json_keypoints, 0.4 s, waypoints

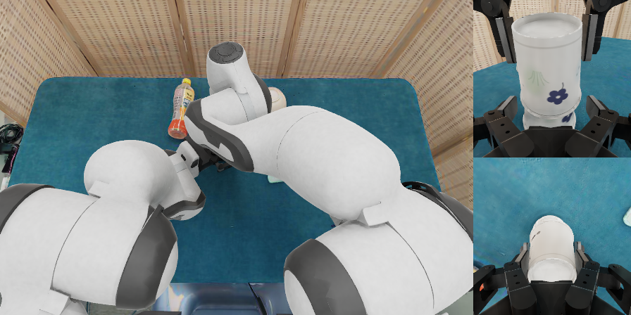R 612 2 120, -2 -1 -100, -78 -63 2, 59. L 609 4 50, 61 -74 -30, -77 -63 -1, 85. Camera 220 -22 889, 37 0 -93, 2 -100 0
{"right": {"points": [614.5, 3.3, 239.8, 642.8, 26.7, 119.0, 581.7, -22.8, 120.7]}, "left": {"points": [535.9, 92.5, 85.2, 568.0, -29.3, 49.5, 649.2, 37.0, 50.1]}}

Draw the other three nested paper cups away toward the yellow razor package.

{"right": {"points": [616.3, 3.6, 238.9, 644.7, 27.8, 118.2, 583.8, -22.2, 119.6]}, "left": {"points": [539.5, 92.1, 75.9, 571.8, -29.8, 40.4, 652.9, 36.8, 40.6]}}
